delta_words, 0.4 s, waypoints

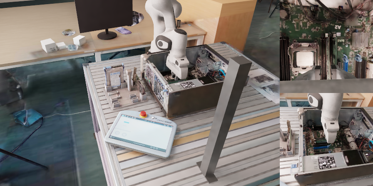R 212 745 1140, -2 100 -8, 34 -7 -94, 20. Camera 812, 0 60 80, 100 0 0

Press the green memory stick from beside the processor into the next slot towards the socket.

R right 2 near 1 tipaway 0 open 3
